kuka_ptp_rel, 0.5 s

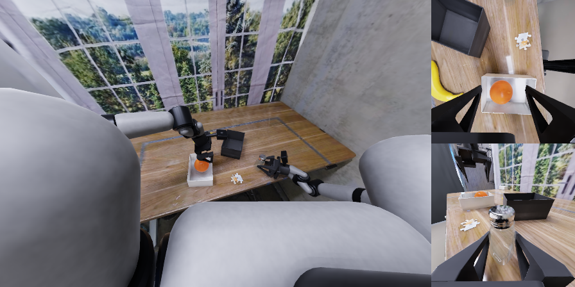R joints -15 60 -55 -77 53 -51 -52, 431 -181 44, 37 93 -7, 93 -37 0, 46. L joints -55 57 -66 -125 22 49 -43, 420 83 133, 3 -34 -94, -99 -10 0, 83. Torso joints 708. Base. Camera 63 63 571, 69 -1 -72, -1 -100 1

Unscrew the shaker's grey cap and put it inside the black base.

R: GRIP(34.7)
L: PTP_REL {A1 -7.80, A2 -10.66, A3 -6.07, A4 7.65, A5 -21.70, A6 -22.61, A7 -19.35}
L: GRIP(76.8)
